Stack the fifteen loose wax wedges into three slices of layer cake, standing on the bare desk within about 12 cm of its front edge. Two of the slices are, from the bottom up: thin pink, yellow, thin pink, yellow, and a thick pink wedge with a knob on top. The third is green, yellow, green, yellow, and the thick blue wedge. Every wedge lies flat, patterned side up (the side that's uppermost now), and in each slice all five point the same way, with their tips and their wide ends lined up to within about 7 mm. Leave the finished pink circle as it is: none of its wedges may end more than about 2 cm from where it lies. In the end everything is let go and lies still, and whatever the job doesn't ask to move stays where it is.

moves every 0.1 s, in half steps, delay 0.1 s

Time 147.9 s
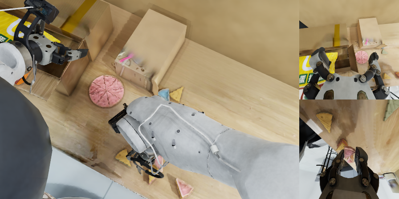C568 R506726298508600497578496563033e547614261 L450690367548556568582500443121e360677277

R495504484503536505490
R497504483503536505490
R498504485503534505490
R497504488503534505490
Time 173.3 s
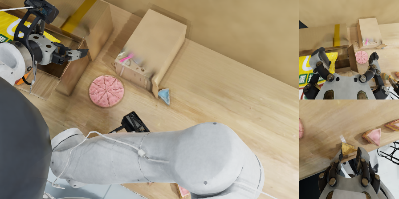C568 R485731299533592521561496421043e525624273 L450690367548556568582500443121e360677277

R496510505500500500504
R498512501
R499512498500500500490
R499510498
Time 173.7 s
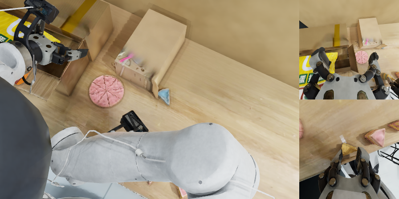C568 R484733300533592521561496421043e524626273 L450690367548556568582500443121e360677277

R499506498498500501504
hold
R500500500500500500490
hold
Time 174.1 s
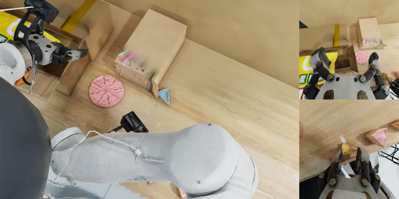C568 R484734300533592521561496421043e524627273 L450690367548556568582500443121e360677277

R500500500500500500504
R499500498500500500514
R499500498500500500514
R499500498500500500510
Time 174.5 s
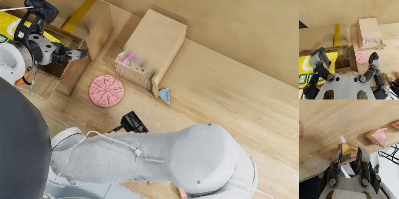C568 R484734300533592521561496421050e524627273 L450690367548556568582500443121e360677277

hold
hold
hold
R497486495
R494474494
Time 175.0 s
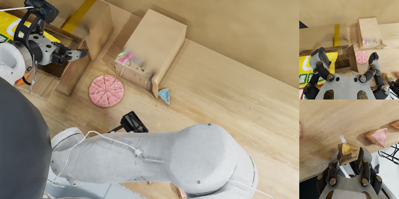C568 R484734300533592521561496421055e524626273 L450690367548556568582500443121e360677277

R507468519501482502485
R525472541501468502485
R541480555502466499490
R543488558502468499500e518454491
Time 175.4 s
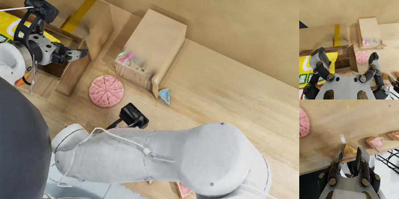C568 R486729305529592526573497432042e527621272 L450690367548556568582500443121e360677277

R534494540500480500500e497450499
R540492546503478498500
R542496557502468499500
R535498537502480499500e490462499
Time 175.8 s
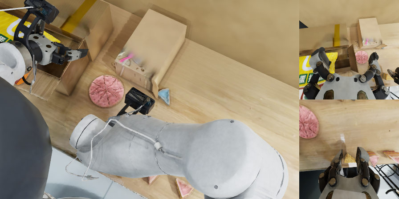C568 R492728314522592532586498449041e529614271 L450690367548556568582500443121e360677277

R535496537502482499500e480456503
R536498548501468497500
R548498560502464496500
R545500555502464499500
